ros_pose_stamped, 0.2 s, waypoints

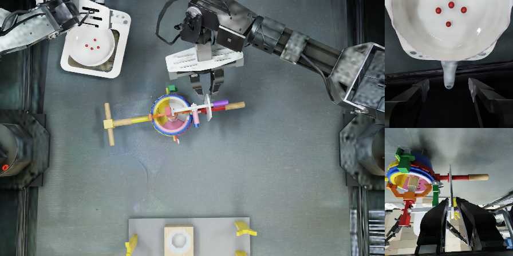R 118 -28 134, -53 -9 -84, 18 -98 -1, 12. L 319 242 107, 49 -9 -87, 18 98 0, 51. Camera 0 7 849, 7 0 -100, 0 -100 0
right_pose: {position: {x: 0.1179, y: -0.0281, z: 0.1335}, orientation: {x: 0.956, y: 0.090, z: -0.279, w: 0.022}}
right_gripper: {position: 0.0116}
left_pose: {position: {x: 0.3195, y: 0.2420, z: 0.1067}, orientation: {x: 0.085, y: 0.963, z: -0.024, w: 0.256}}
left_gripper: {position: 0.0508}

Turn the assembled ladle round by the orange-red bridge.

right_pose: {position: {x: 0.1334, y: -0.0257, z: 0.1659}, orientation: {x: 0.957, y: 0.086, z: -0.277, w: 0.019}}
right_gripper: {position: 0.0378}
left_pose: {position: {x: 0.3188, y: 0.2416, z: 0.1058}, orientation: {x: 0.083, y: 0.964, z: -0.023, w: 0.253}}
left_gripper: {position: 0.0504}
